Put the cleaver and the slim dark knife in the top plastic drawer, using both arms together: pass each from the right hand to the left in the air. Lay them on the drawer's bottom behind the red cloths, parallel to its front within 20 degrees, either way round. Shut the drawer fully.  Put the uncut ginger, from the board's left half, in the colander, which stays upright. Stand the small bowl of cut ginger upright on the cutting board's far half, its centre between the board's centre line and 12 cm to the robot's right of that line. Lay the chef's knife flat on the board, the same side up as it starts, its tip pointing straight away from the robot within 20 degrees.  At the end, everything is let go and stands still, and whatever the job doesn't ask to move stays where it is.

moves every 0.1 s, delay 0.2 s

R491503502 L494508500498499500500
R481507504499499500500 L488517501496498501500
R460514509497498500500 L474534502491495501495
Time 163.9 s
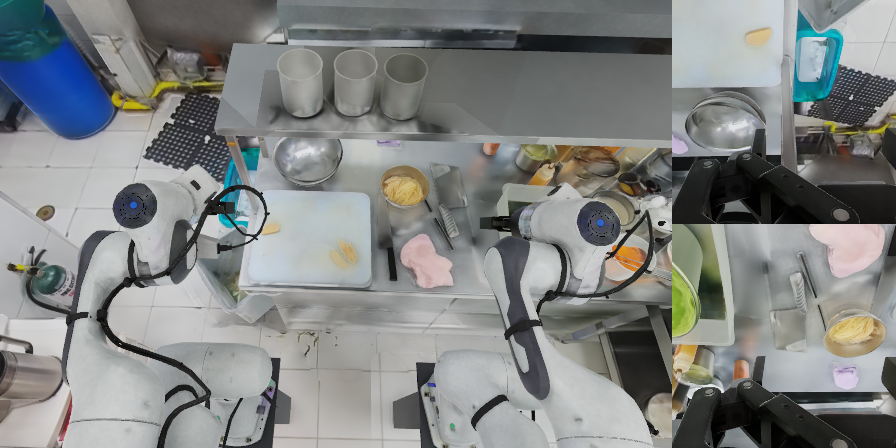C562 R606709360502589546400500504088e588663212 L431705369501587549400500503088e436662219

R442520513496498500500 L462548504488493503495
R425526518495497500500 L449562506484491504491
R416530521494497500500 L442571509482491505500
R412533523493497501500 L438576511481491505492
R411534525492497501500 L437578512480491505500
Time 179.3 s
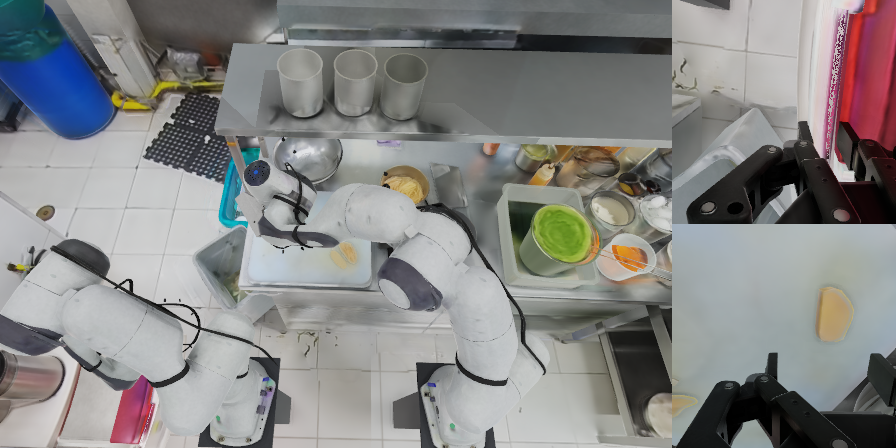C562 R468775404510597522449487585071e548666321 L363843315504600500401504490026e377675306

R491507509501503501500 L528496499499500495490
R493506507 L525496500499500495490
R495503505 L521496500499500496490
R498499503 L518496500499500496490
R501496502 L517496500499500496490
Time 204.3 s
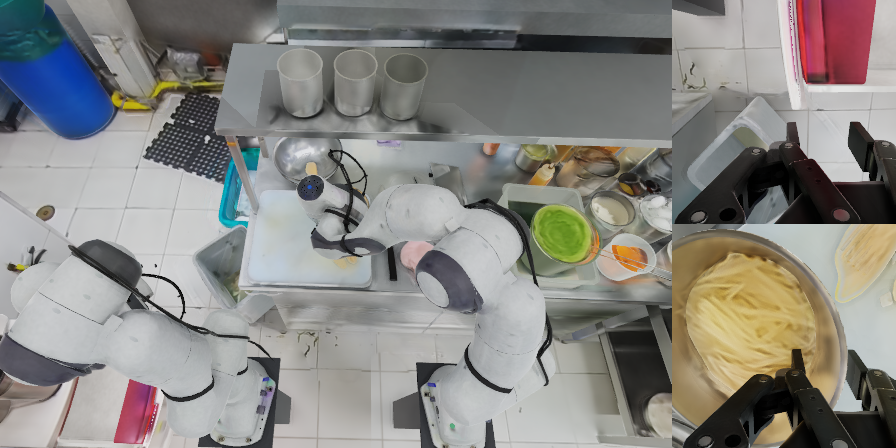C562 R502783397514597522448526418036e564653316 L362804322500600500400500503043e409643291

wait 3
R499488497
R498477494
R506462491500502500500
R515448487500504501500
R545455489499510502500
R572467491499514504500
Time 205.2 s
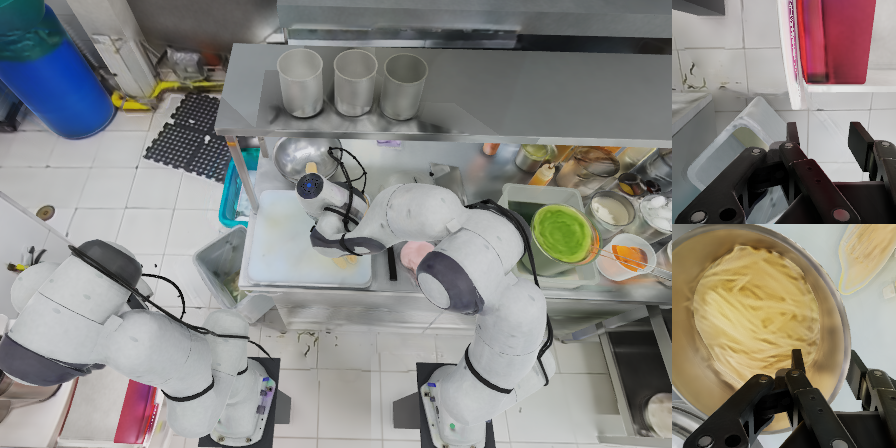C562 R502779398513596524448527419036e565651314 L362804322500600500400500503043e409643291

R596483494498517506495
R607494497499519507495
R608499498499519509493
R605499497500519509500
R601498497500519509500
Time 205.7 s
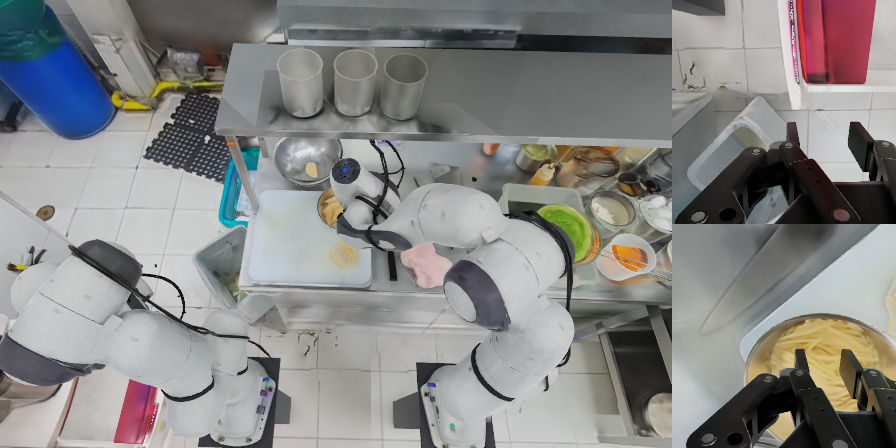C562 R527770402514596523432526432031e575644306 L362804322500600500400500503043e409643291

R598497497500519509500
R595502498501519509500
R593507499501518509500
R583519498501516508500
R572528497501513507500
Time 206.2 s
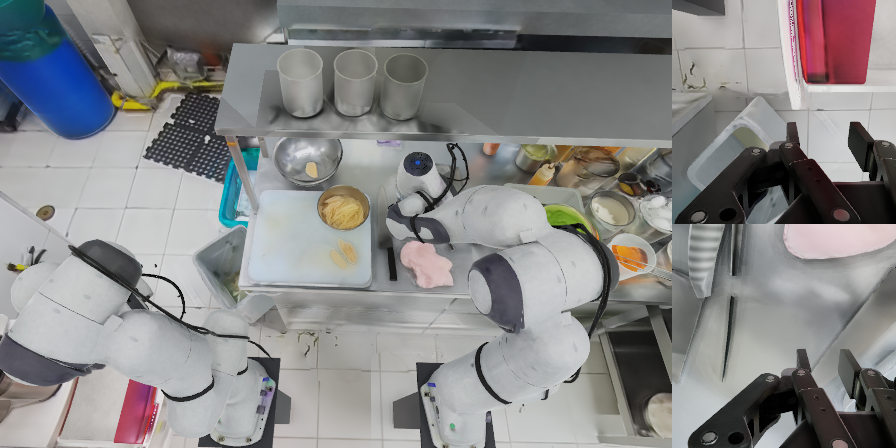C562 R567772407511597521414520453029e585641302 L362804322500600500400500503043e409643291

R551530497500509505500
R534530498500506504500
R516521499499503504500
R505513499499501503500
R501505499
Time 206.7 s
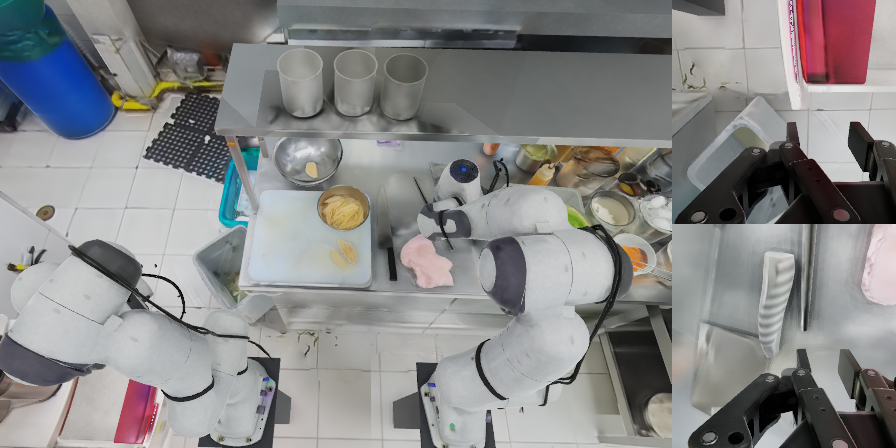C562 R591780407509597522407516467029e590642306 L362804322500600500400500503043e409643291

hold
hold
hold
hold
hold
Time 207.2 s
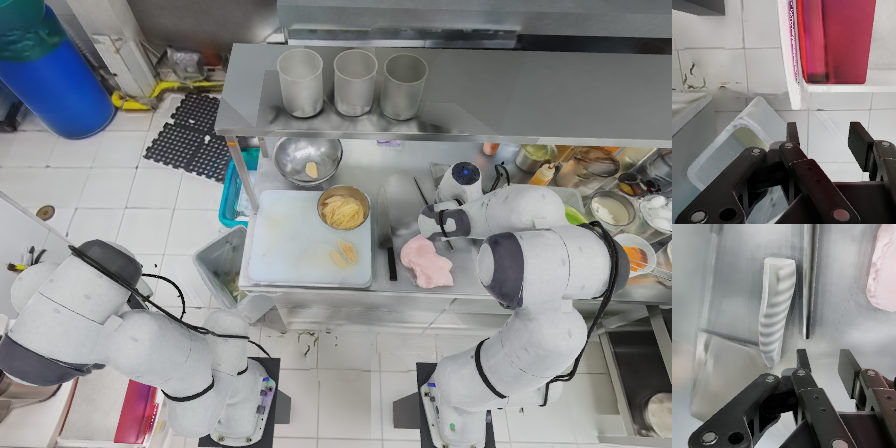C562 R592782407508597521406515468029e590643308 L362804322500600500400500503043e409643291

hold
hold
hold
hold
R500508502
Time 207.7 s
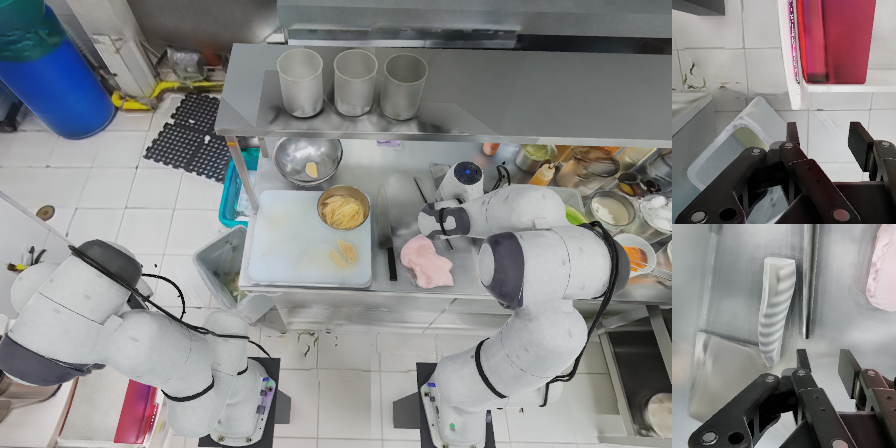C562 R592782407507598521406514467029e590643308 L362804322500600500400500503043e409643291

R500517505500501500500
R501528508
R502537511
R503542513500502500500
R504542513
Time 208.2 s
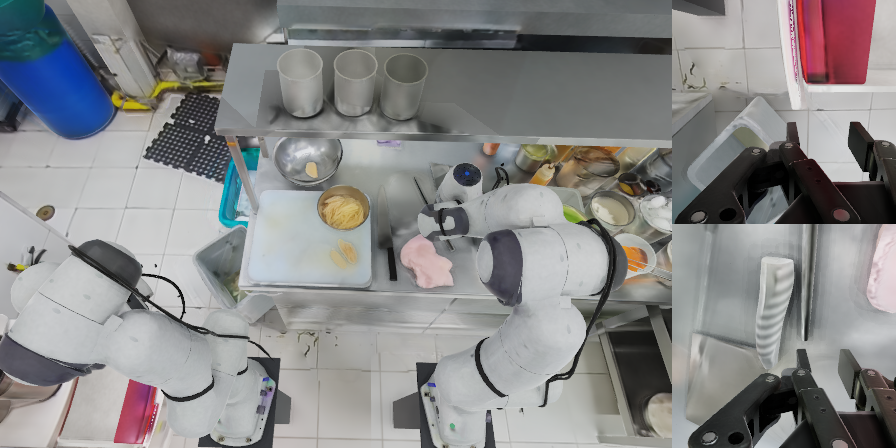C562 R592785407507598521406513467029e590645311 L362804322500600500400500503043e409643291

R505537512
R505532511
R505523509
R504516507
R504510505
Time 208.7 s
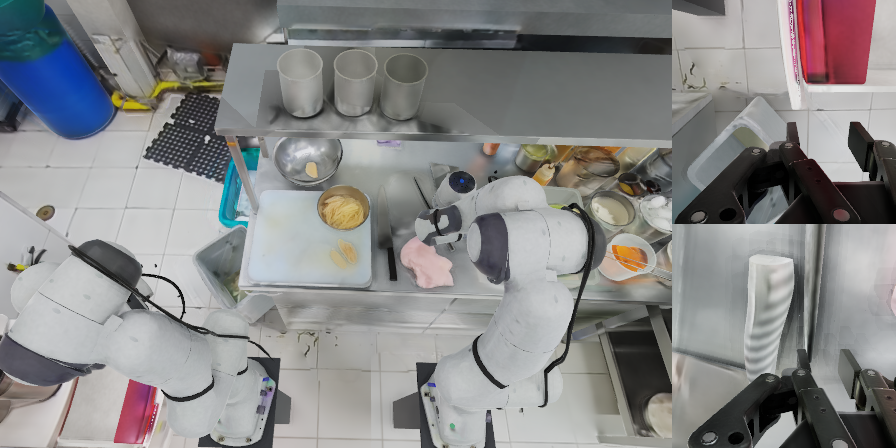C562 R592798410506598521406512467029e590651321 L362804322500600500400500503043e409643291

R503506504
R503504503
R503503502
R503503501
R503503501
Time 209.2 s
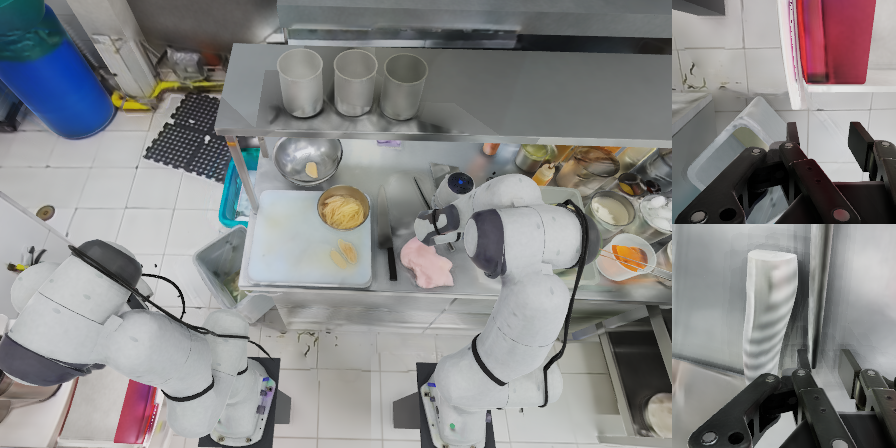C562 R592801412506598521406512467029e590654325 L362804322500600500400500503043e409643291

R503503501500501499472
R503503501500500498472
R501502501500500499474
R500501501500500499491
R497492499500500499492
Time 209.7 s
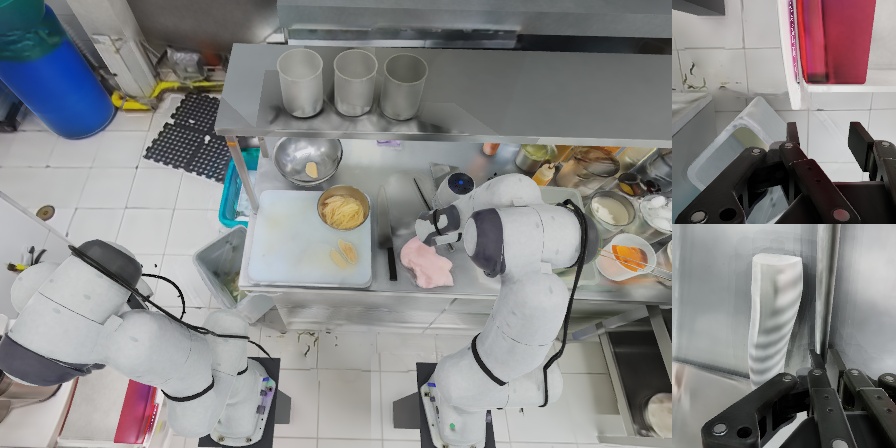C562 R593802412507598521406513469009e590654325 L362804322500600500400500503043e409643291

R495482498500500499492
R492469496500499500492
R491457493
R492452489
R491451486
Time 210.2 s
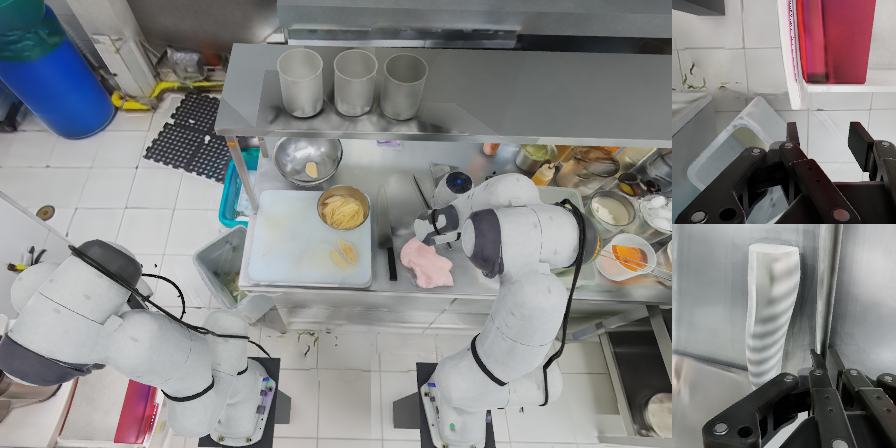C562 R592800413507597522406513470008e590653324 L362804323500600500400500503043e409643291

R492462484
R493475482
R495485482
R496490484
R496491485
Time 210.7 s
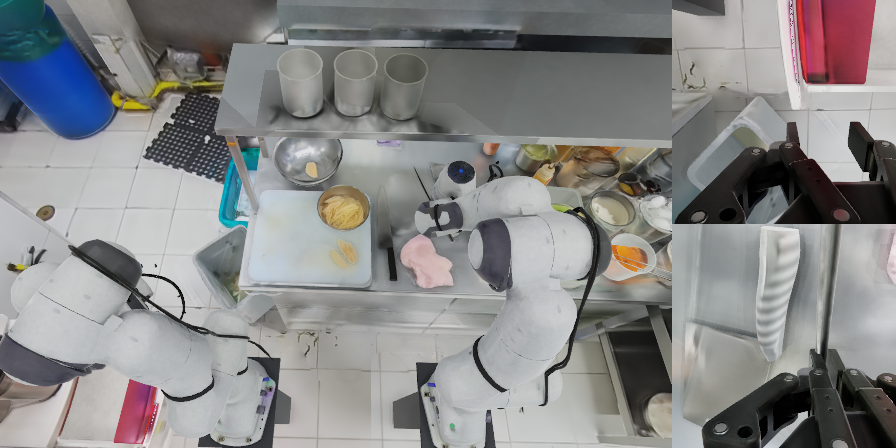C562 R591789414507597522406514469008e589648317 L362804323500600500400500503043e409643291

R496490487
R496490488
R498491491
R499493494
R501497497
